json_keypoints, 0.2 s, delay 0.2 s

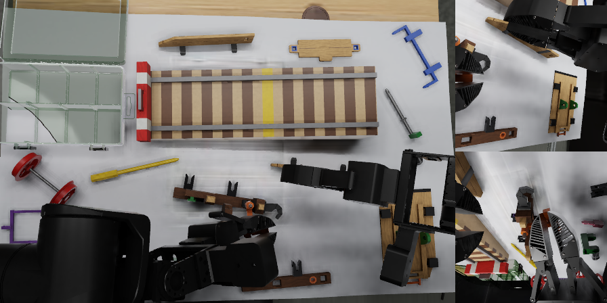R 299 -161 85, 13 76 -64, 11 63 77, 21. L 209 -121 63, 12 -71 -70, -99 -17 0, 10. Camera 295 -1 699, 7 -10 -99, -1 -100 9
{"right": {"points": [282.6, -252.0, 161.4, 296.4, -173.9, 69.1, 300.8, -148.4, 100.3]}, "left": {"points": [194.3, -36.2, 147.0, 194.3, -123.5, 63.3, 223.6, -118.5, 63.3]}}

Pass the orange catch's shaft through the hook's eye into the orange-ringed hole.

{"right": {"points": [282.4, -251.8, 161.6, 296.4, -174.2, 68.8, 300.9, -147.8, 101.0]}, "left": {"points": [194.1, -35.8, 138.9, 198.8, -122.1, 55.1, 218.6, -118.7, 55.1]}}
